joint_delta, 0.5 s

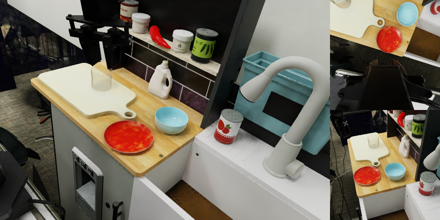R joints -5 -25 33 -3 71 -24, 211 -28 171, 15 -9 -98, 33 -93 14, 27. Camera -10 -318 331, 68 48 -56, 66 -74 16

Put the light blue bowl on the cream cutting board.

R504819395458313375499
